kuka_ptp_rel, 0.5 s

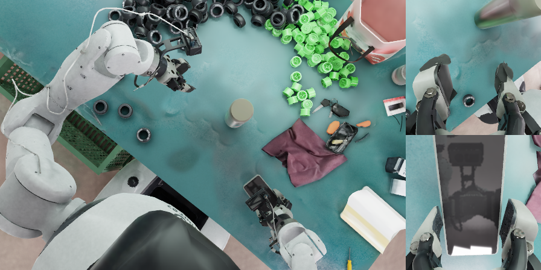R joints -97 -27 67 -118 -64 -34 39, 264 -211 76, 19 44 -88, 97 -23 9, 76. L joints 74 -53 -87 -115 22 -1 -87, 387 206 258, 26 -53 -81, -46 -80 37, 51. Camera 255 45 1212, 4 3 -100, 62 -79 0

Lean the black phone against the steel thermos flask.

R: PTP_REL {A1 2.01, A2 -5.05, A3 -2.48, A4 -1.25, A5 -8.28, A6 -0.04, A7 -7.65}
R: GRIP(44.2)
L: PTP_REL {A1 -6.84, A2 3.45, A3 9.28, A4 3.59, A5 -7.93, A6 4.18, A7 -0.16}
L: GRIP(49.7)
